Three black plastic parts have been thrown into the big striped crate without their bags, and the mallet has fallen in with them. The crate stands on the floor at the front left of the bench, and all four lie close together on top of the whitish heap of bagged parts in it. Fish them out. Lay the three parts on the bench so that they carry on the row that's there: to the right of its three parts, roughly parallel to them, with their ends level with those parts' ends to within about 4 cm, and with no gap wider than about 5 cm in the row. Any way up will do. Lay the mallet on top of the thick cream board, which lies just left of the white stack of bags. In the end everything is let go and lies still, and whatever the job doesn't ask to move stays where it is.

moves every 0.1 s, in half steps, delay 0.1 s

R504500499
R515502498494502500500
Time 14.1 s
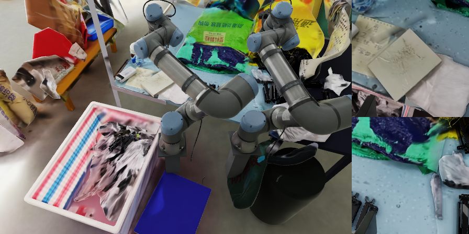C551 R615703540500588548600499502088 L480705536501589546600498501087

R531502494485502500500
R549504488477504500500
R563502482472506503500
R575504476467508506500
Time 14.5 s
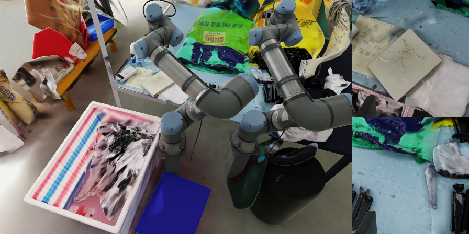C551 R621704538500592539600500501088 L480705536501589546600498501087

R584500471463510513500
R594500465464510519500
R600494458466514528500
R604490453468516535500
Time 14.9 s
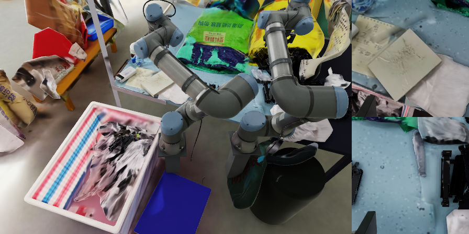C551 R638704532491598515599510493088 L480705536501589546600498501087

R605484447473520540500
R608480444480522544500
R610476442487524548500
R612474443495528550500
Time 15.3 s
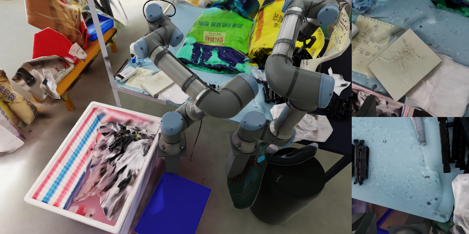C551 R655701523470595504593531479088 L480705536501589546600498501087

R612472443504530549500
R609472440509534546500
R605472439514532541500
R599474439516532535500
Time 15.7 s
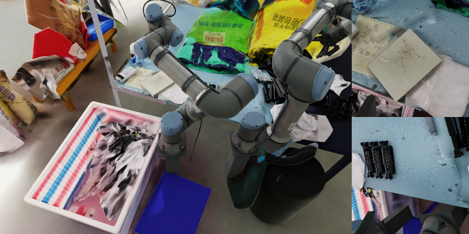C551 R677696511442580517571559462088 L480705536501589546600498501087

R592476444517530529500
R577480452515526523500
R558486462512520516500
R535492476508512508500
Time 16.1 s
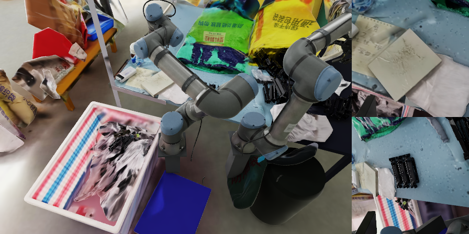C551 R691692502435568534554573458088 L480705536501589546600498501087

R516496488503506503500
R505498497
R502500501
hold
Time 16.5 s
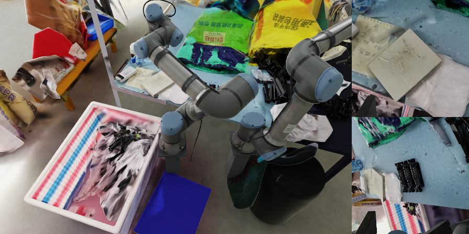C551 R693691500435566537552574458088 L480705536501589546600498501087

hold
L480514499499500502500
L423556494496496507500
L348614478490492516500
L289668446482490520500
L268700399478490521500
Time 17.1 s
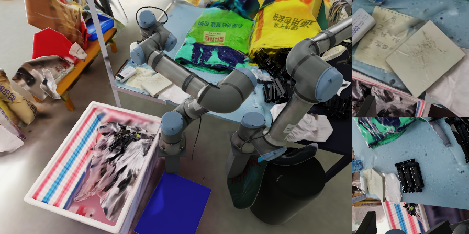C551 R693691500435566537552574458088 L463718534494590542600505504087

L349636421484492512500
L369642393482492512500
L385650370478492511500
L399636380481494507500
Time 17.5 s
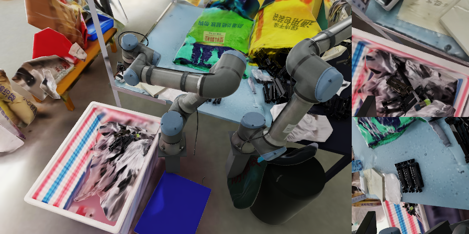C551 R693691500435566537552574458088 L433746517483594531599515508087

L436612390484496504500
L458594402487496503500
L463598397487496503500
L486542453494498500500
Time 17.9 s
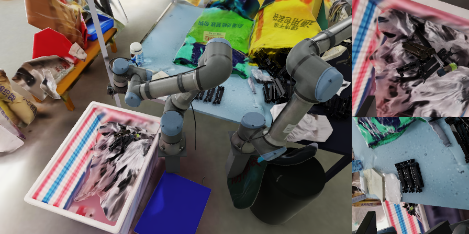C551 R693691500435566537552574458088 L419770493479596519598519510087

L497510487
hold
hold
hold
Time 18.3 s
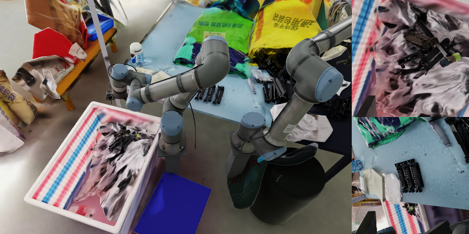C551 R693691500435566537552574458088 L419772491479596519598519510087

L496500501500498500500
L486504505501492496500
L473510509503484490500
L461518514502476484500
L450530518501468480500
L440542523500462475500
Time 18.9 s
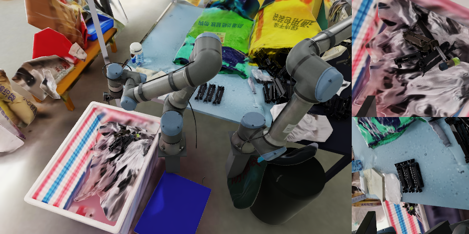C551 R693691500435566537552574458088 L414774493484597518597512521087

L431558527501456473500
L427572532499452473500
L426590536495450472500
L429604541493450471500
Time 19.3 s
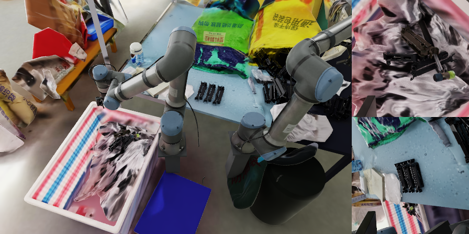C551 R693691500435566537552574458088 L402784498496599515588497547087

L437618541491450471500
L446626541488450474500
L456630540486454476500
L466628536487458480500
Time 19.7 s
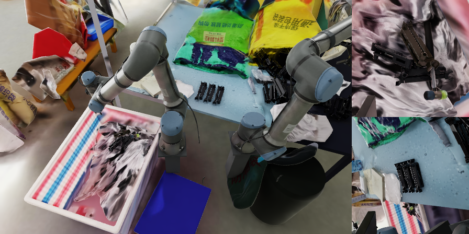C551 R693691500435566537552574458088 L389808506511599508565487575087

L477620531488464482500
L485604525489470487500
L493580519490478489500
L497550512494486492500
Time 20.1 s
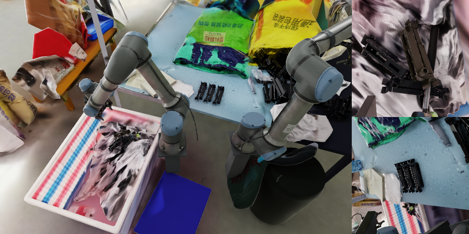C551 R693691500435566537552574458088 L386828511519598504548487587087

L498522506497494497500
L499508502
hold
hold
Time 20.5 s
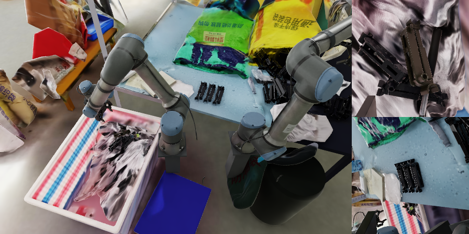C551 R693691500435566537552574458088 L386830512520598504545488588087

hold
L499518502499496498500
L492566506494490490500
L489628511490482485500
L493680513485478479500
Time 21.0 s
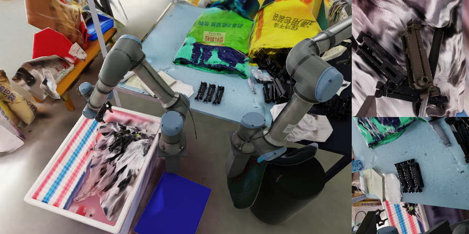C551 R693691500435566537552574458088 L385840513525597502540488591087

L508698510485476479500
L517682507485480479500
L518628503489486487500
L510562501493494494500
